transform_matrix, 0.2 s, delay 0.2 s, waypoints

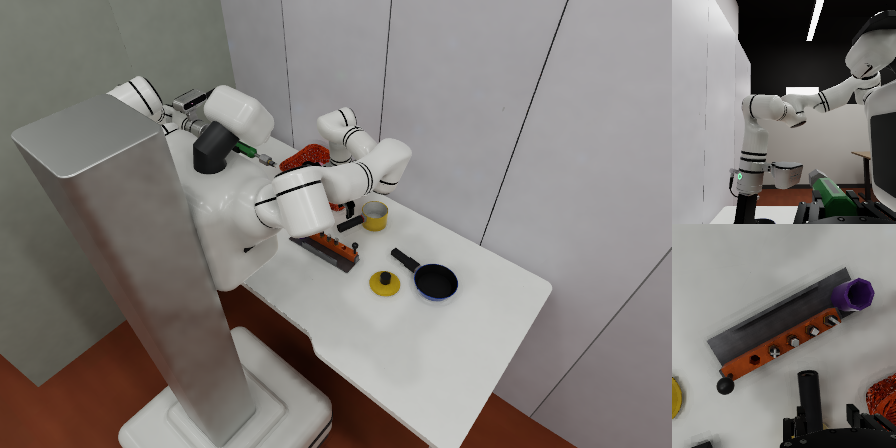R 368 -53 120, 13 4 -99, 41 91 9, 45. L 218 195 323, 1 -99 11, -100 -1 -1, 28. Camera -392 -618 1027, 55 43 -72, 62 -79 0
right matrix: -0.904 0.407 0.132 0.368 0.415 0.909 0.038 -0.053 -0.104 0.089 -0.991 0.120; gripper: 0.045
left matrix: -0.007 -1.000 0.008 0.218 0.107 -0.009 -0.994 0.195 0.994 -0.006 0.107 0.323; gripper: 0.028

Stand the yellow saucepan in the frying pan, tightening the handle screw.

right matrix: -0.910 0.381 0.165 0.373 0.386 0.923 -0.001 -0.053 -0.153 0.063 -0.986 0.114; gripper: 0.046
left matrix: -0.008 -1.000 0.009 0.218 0.108 -0.009 -0.994 0.195 0.994 -0.007 0.108 0.323; gripper: 0.001
